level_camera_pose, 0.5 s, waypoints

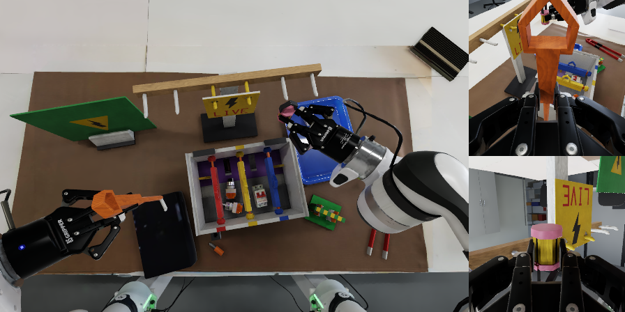R 142 501 179, -80 16 59, -60 -3 -80, 30. L -196 427 -29, 73 53 43, 52 -2 -85, 20. Camera 866, 2 99 15, 100 -2 0
R535625295420516559440497420030 L451607243573553543552498415020

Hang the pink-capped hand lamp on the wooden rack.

R535627296422516560439496421000 L450608241574552543551498414000
